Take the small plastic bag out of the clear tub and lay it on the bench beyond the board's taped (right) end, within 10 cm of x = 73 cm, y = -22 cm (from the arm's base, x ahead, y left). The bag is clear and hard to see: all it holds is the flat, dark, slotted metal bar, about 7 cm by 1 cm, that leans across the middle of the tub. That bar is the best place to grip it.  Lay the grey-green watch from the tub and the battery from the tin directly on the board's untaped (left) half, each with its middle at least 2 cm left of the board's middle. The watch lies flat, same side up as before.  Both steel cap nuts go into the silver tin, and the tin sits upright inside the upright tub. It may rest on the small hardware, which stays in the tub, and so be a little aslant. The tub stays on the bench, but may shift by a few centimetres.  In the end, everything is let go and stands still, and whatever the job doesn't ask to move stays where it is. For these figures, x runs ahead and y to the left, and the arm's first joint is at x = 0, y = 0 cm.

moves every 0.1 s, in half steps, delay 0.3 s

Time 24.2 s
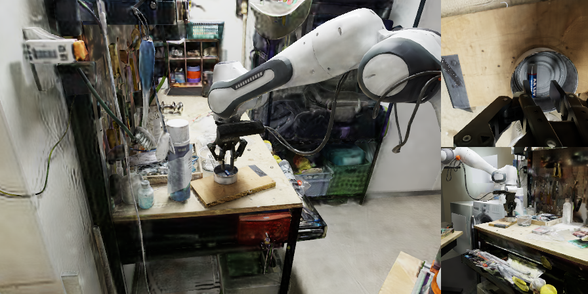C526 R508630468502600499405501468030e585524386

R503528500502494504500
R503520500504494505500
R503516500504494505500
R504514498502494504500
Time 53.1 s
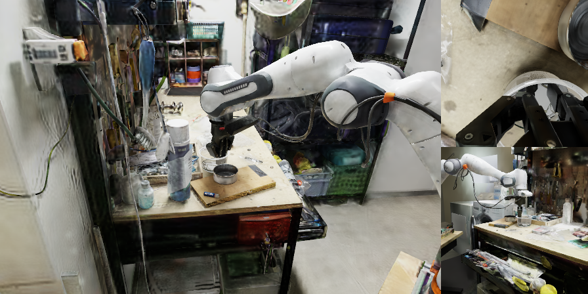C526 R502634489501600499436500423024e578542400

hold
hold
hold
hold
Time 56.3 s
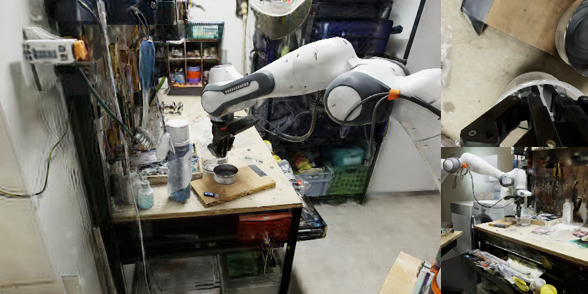C526 R503633488501600499438500422014e579540399

R483446517
R483424517
R487406515
R489398515
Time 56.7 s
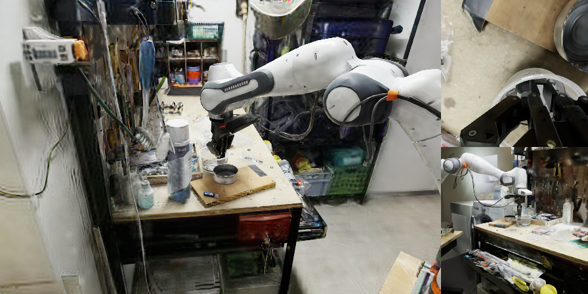C526 R501628489501600499438500421014e578541399

R495428514
R499462512
R500490510
R501506508
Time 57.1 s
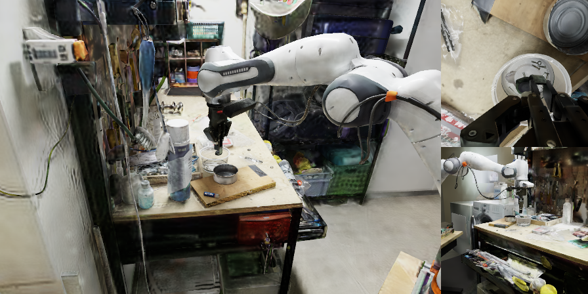C526 R499615489500600499439499421014e578541399

R501508508
R501506508
R501502508
R501500506
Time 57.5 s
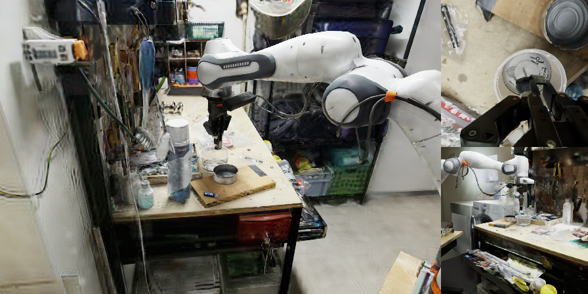C526 R499614490500600499439499421014e578542400

hold
hold
hold
hold
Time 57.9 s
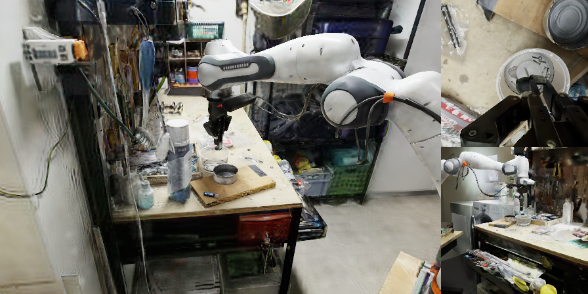C526 R500614491500600499438500422014e578541399

hold
R498492472503494500490
R498484442502486501490
R498478414502478501490
R501472392500474500490
R509472395500474500490
R514478392499474502490
R518486390499472502490
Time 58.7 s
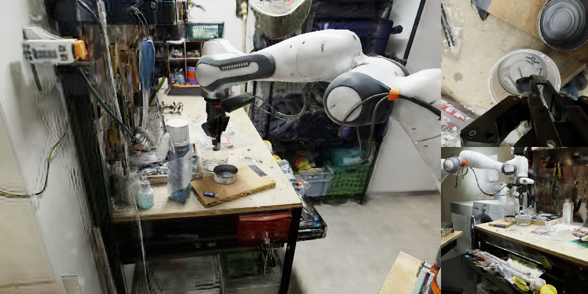C526 R497613484501600500442501419014e579538396

R521494399499474502490
R520498394500474503490
R519500391500474503490
R519500398502476501490
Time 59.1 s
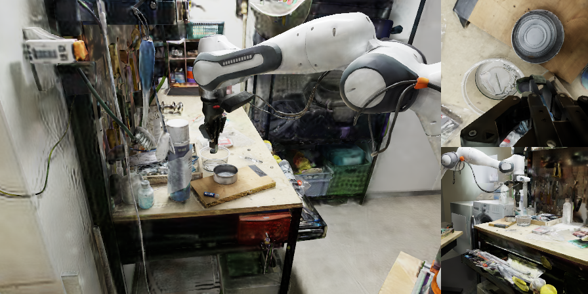C526 R496609472501600500450500413014e582529389

R520506394502474501490
R519514391502474501490
R521516406500476503490
R523542428500482503490
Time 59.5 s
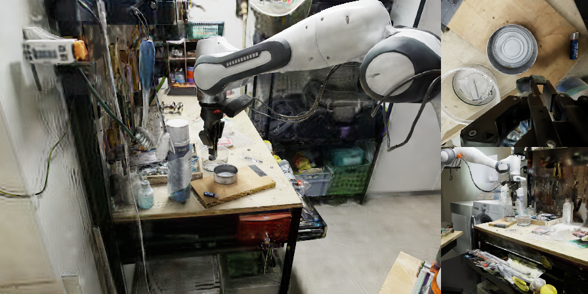C526 R496610459501600500458500409014e585523383

R523564450500486503490
R523564468500490503490
R520566475500492503490
R514562481502492504490
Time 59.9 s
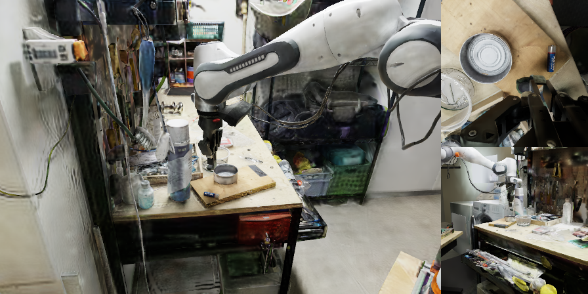C526 R496614449501600499464500407014e587519379

R509554484502492504490
R508550486500492503490
R505540486502492501490
R504532488500492503490
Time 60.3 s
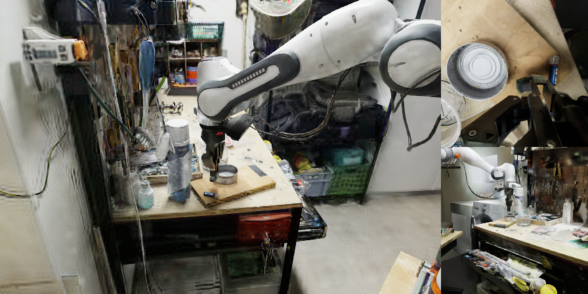C526 R497623448501600499465500406014e587519379

R504524488500492503490
R504518488500492503490
R504512488500492503514
R504508488502494504511
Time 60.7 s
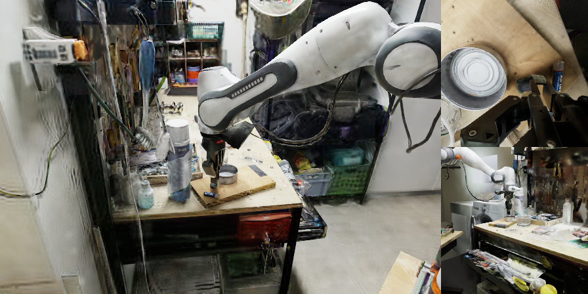C526 R498628448502600499465500406014e586520379

R504508488502494504511
R504508488500494503500
R507486487500494503500
R507464490
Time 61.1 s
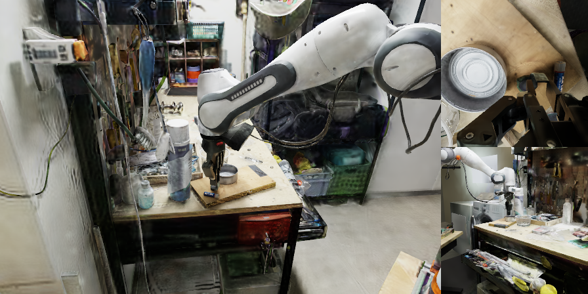C526 R497629448501600500466500406024e586520379

R506434492
R507414493
R510428490
R510450490
